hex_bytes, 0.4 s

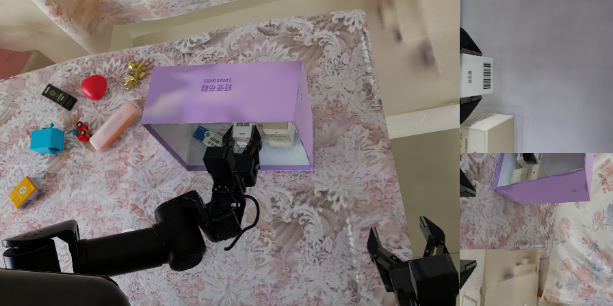R 79 720 90, -16 47 87, 98 0 18, 69. L -200 823 324, 11 32 94, 99 0 -12, 40. Camera 890, -26 91 31, 96 27 0

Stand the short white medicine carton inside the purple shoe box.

80080080080080080058E7FB7FE84E800800800FFF
